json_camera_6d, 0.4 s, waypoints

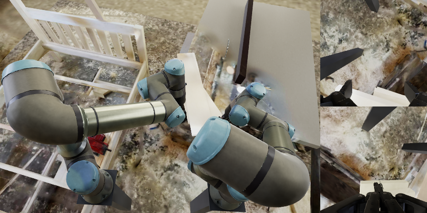R 321 95 1030, -23 52 82, -90 20 -38, 0. L 96 46 965, 13 64 76, -30 -70 64, 88. Camera 987, 0 -53 -85
{"right": {"position": [0.321, 0.095, 1.030], "rotation": [0.360, 0.831, -0.424, -0.904, 0.198, -0.379], "gripper": 0.000}, "left": {"position": [0.096, 0.046, 0.965], "rotation": [-0.944, 0.316, -0.099, -0.303, -0.705, 0.642], "gripper": 0.088}}

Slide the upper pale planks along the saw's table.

{"right": {"position": [0.320, 0.080, 1.010], "rotation": [0.357, 0.832, -0.425, -0.906, 0.197, -0.376], "gripper": 0.000}, "left": {"position": [0.097, 0.053, 0.976], "rotation": [-0.946, 0.310, -0.094, -0.295, -0.702, 0.648], "gripper": 0.014}}
